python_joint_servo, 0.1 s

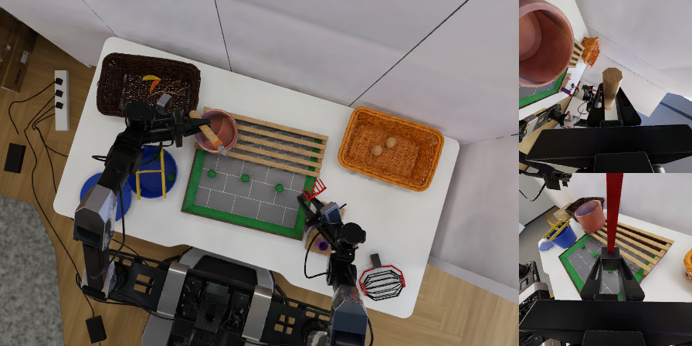R joints 8 112 -42 -45 44 -2, 405 -167 184, 56 77 -30, 72 -64 -27, 25. L joints -4 131 -103 2 -55 -91, 519 144 266, 42 -86 -28, 49 -4 87, 19. Camera 395 -37 1415, 3 1 -100, 27 -96 0
right.servo_j([0.136, 1.961, -0.728, -0.782, 0.775, -0.026])
right.gripper.move(0.025)
left.servo_j([-0.072, 2.278, -1.800, 0.038, -0.960, -1.594])
left.gripper.move(0.019)

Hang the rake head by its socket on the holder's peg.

right.servo_j([0.029, 1.968, -0.911, -0.354, 0.894, -0.338])
right.gripper.move(0.000)
left.servo_j([-0.075, 2.273, -1.799, 0.038, -0.956, -1.593])
left.gripper.move(0.000)
